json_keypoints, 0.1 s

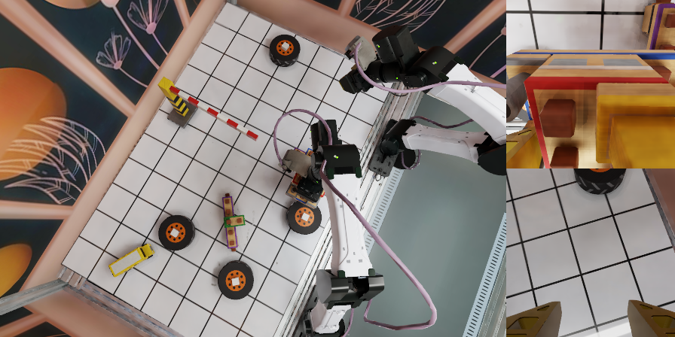R 240 -379 182, 54 -16 -83, -29 -96 0, 47. L 205 -53 156, -1 2 -100, -1 -100 -2, 63. Camera 302 123 924, 8 -16 -98, -89 -46 0
{"right": {"points": [175.0, -359.9, 281.1, 249.7, -346.6, 182.2, 230.3, -411.2, 181.9]}, "left": {"points": [206.8, -54.4, 275.5, 205.1, -94.0, 154.9, 205.9, -11.0, 156.2]}}

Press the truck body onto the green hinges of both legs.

{"right": {"points": [175.1, -359.9, 281.2, 249.8, -346.6, 182.3, 230.6, -411.1, 182.0]}, "left": {"points": [205.5, -54.3, 279.5, 205.5, -89.8, 159.5, 206.8, -19.1, 159.5]}}
